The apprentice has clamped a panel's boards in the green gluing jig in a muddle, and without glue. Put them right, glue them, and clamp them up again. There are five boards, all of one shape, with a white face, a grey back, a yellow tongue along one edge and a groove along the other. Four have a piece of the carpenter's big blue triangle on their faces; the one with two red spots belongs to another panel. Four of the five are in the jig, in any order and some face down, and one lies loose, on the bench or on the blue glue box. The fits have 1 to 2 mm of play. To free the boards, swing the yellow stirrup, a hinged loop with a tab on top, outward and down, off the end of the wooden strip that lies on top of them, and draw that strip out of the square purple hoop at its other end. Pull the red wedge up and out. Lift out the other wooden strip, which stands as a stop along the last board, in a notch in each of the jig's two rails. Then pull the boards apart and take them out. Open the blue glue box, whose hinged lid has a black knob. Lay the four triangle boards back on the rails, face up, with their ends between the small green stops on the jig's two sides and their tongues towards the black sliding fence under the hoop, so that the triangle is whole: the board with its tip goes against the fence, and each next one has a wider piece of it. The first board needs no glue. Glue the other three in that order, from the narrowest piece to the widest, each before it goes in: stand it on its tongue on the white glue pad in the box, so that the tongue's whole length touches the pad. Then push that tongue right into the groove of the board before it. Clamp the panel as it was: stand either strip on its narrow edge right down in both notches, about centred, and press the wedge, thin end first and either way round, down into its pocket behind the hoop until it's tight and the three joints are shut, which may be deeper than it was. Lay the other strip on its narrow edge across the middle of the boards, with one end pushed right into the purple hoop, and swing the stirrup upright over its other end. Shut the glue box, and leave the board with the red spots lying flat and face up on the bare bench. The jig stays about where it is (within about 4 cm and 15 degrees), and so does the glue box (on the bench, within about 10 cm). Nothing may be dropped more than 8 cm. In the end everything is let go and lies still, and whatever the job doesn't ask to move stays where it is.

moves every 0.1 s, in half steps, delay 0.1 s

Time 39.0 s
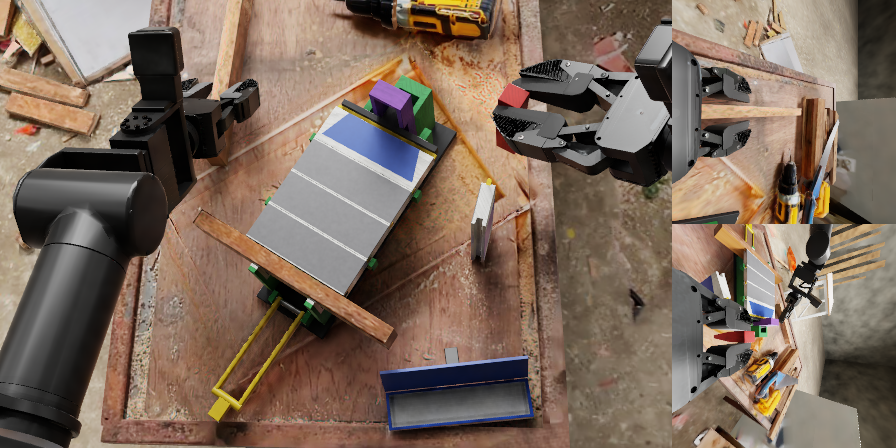C568 R510671341426543552557500582022e612600257 L425705374509567574599500488035e411627248

L498452470
L493442465
L495444461
L503458468499516504500
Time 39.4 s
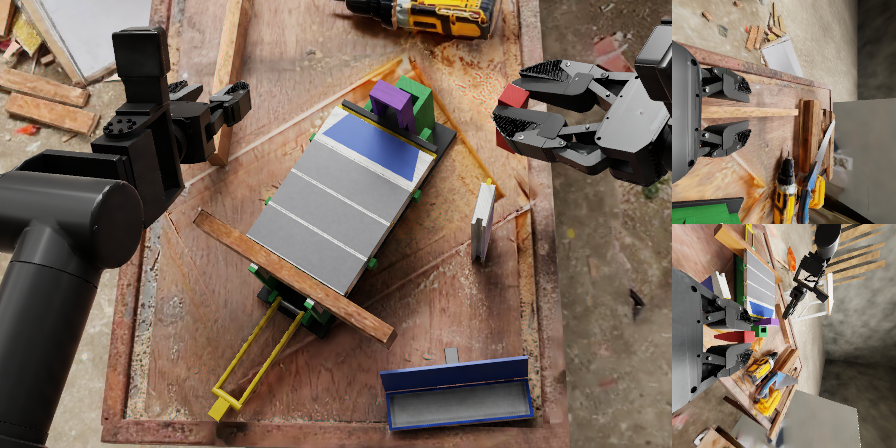C568 R510671341426543552557500582022e612600257 L425694368509567574599500488035e404628243

L510472474498530508500
L509480476497536510500
L510476478497536510500
L507478475497536512500
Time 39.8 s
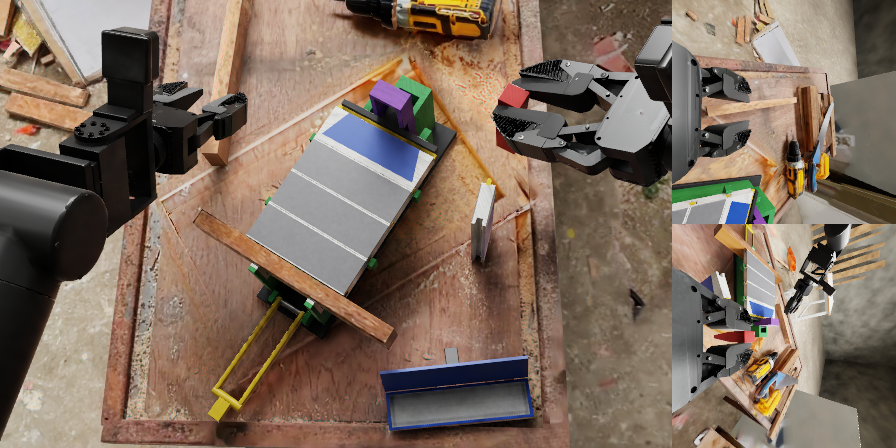C568 R510671341426543552557500582022e612600257 L428690362523569569594504465035e396624240

L509476477497536510500
L507476477497536510500
L509476477497536510500
L509476477497536510500
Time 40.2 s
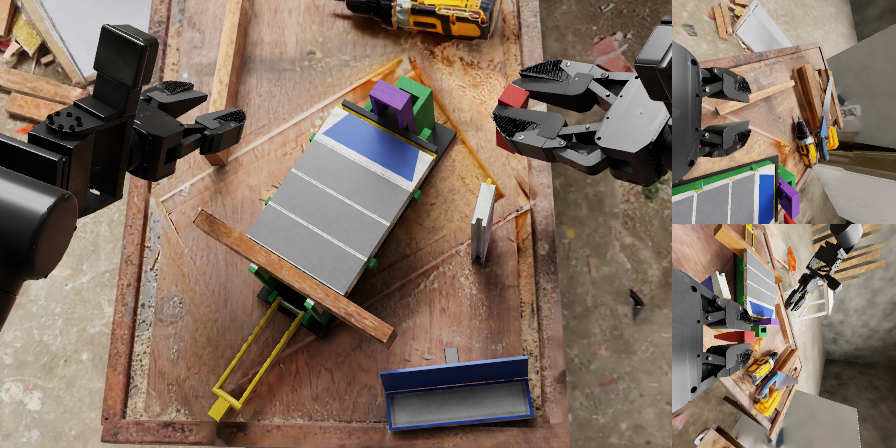C568 R510671341426543552557500582022e612600257 L430687357534572560583507444035e390619241

L509478477497538512500
L506478479499536512500
L504480478499536510500
L501482475497536510500
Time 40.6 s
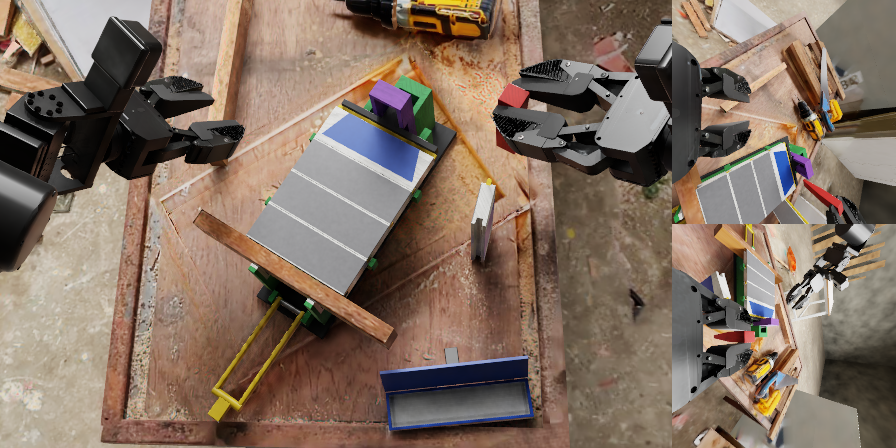C568 R510671341426543552557500582022e612600257 L433682351545576546561511422035e387612243

L499484475497536510500
L498486477497536510500
L496490476497536510500
L495490476497536510500
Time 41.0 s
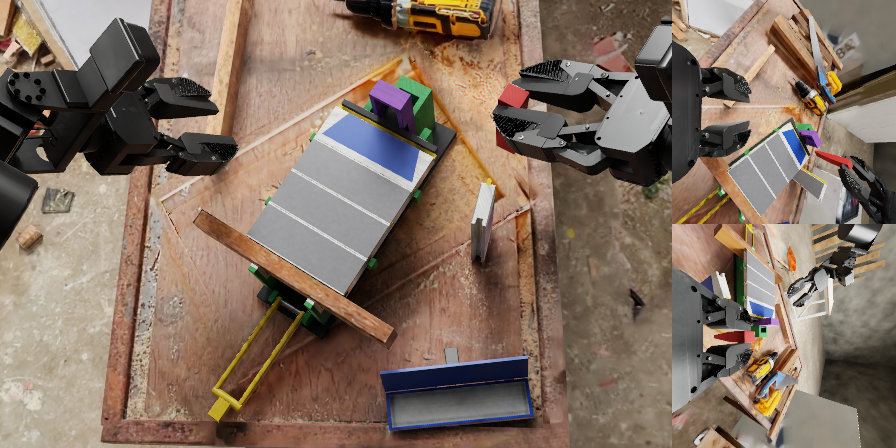C568 R510671341426543552557500582022e612600257 L433680345551580531537512408035e386607244

L497492474497536510500
L495494474497536510500
L494494471497536510500
L492496471497536510500
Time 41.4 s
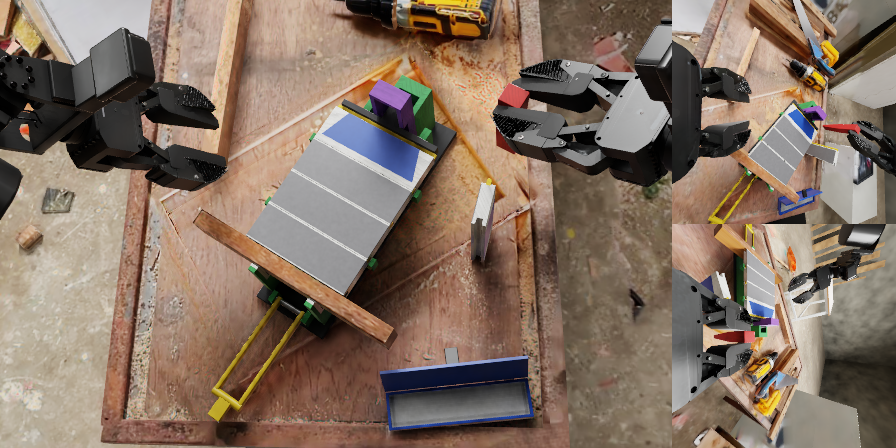C568 R510671341426543552557500582022e612600257 L433678339552584515511511401035e386604247

L491498473497536510500
L489500472495536509500
L489500472495536509500
L487502471497536510500e520504516
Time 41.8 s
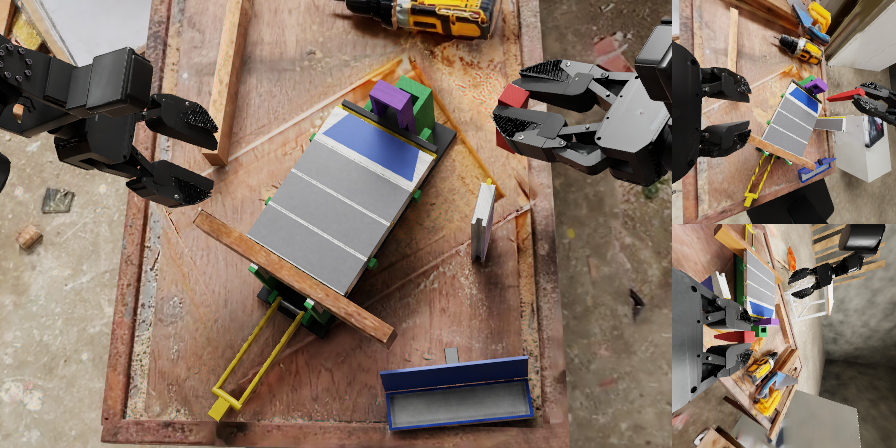C568 R510671341426543552557500582022e612600257 L431678332548588499484507402035e389602250

L488502470497536510500e520504516
L490502470496536507500
L490504470496536507500
L492516469498536508500
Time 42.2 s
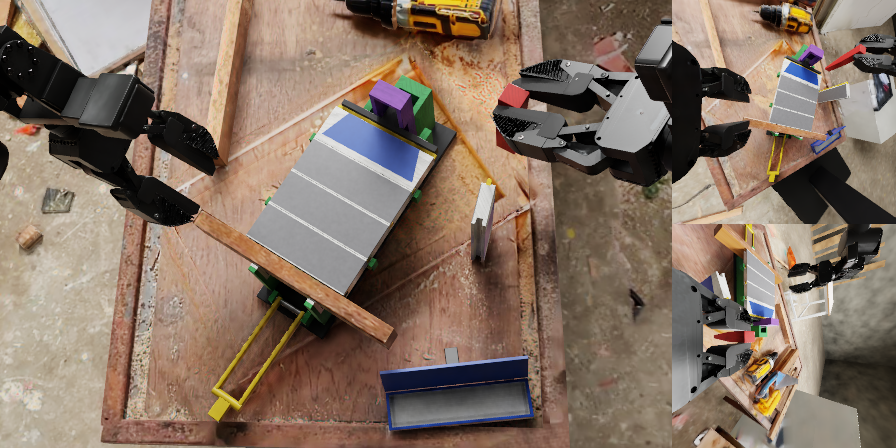C568 R510671341426543552557500582022e612600257 L429679325541590484458503409035e394603254

L496528463497536510500
L504538470498522506500
L511538482499508502500
L510536486
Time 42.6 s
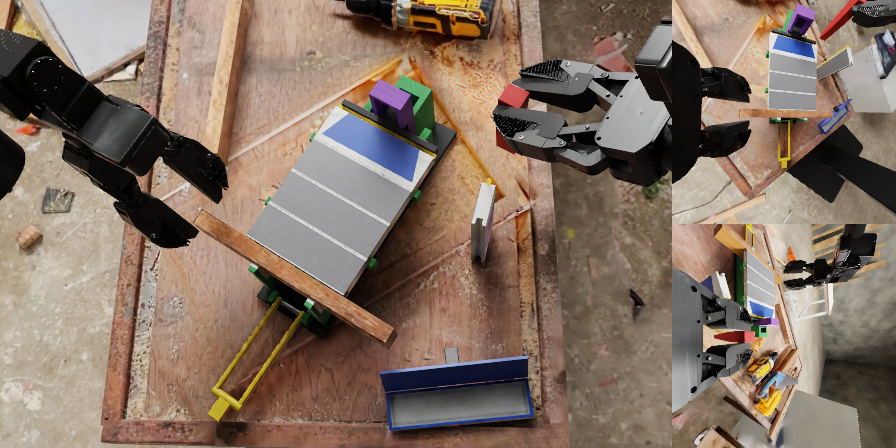C568 R510671341426543552557500582022e612600257 L429685320534591478444501417035e397604256

L511528491
L509522492
L506518493
L505516495
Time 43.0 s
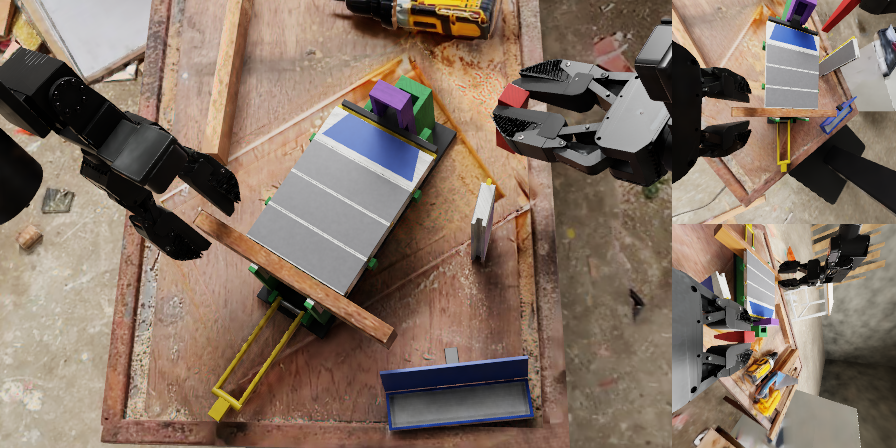C568 R510671341426543552557500582022e612600257 L431689319534591478444501417035e398606256

L505514495
L505514495
L504514495498502499500
L504512495
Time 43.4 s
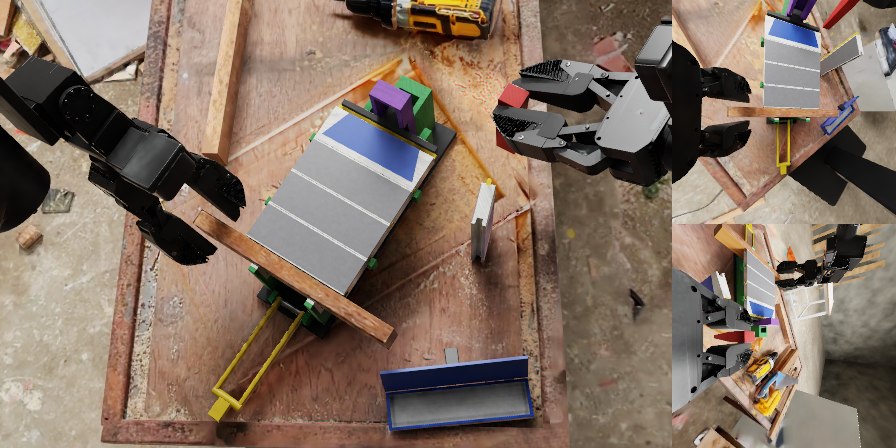C568 R510671341426543552557500582022e612600257 L431692318534591477443500418035e399607256

L503506497
L503502497
L502502499
hold
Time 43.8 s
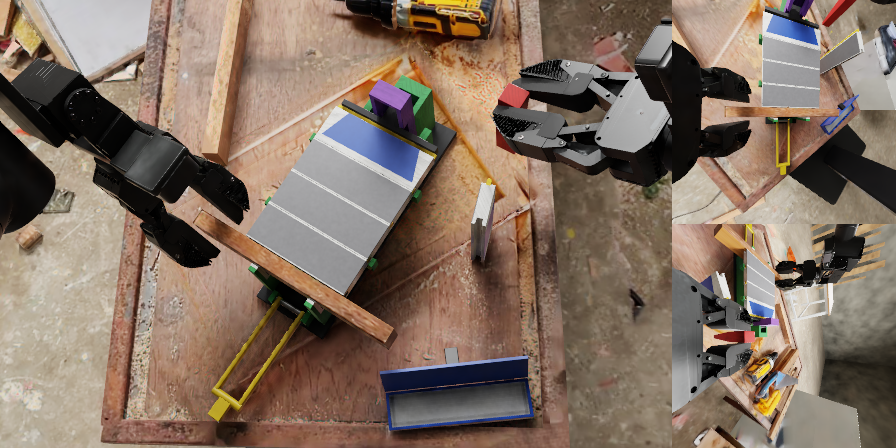C568 R510671341426543552557500582022e612600257 L432692318534591477443500418035e400608256

hold
hold
hold
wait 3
L500500500500500500473
